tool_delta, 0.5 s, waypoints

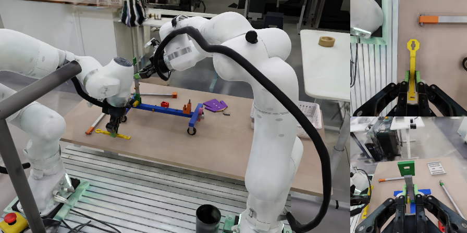R -162 609 1249, -83 49 27, 30 -1 95, 14. L -257 778 1049, -22 97 8, 26 -2 96, 12. Camera 829, 0 55 83, 100 0 0

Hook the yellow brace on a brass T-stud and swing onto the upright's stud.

R500500500500500500486 L476547466475541549488
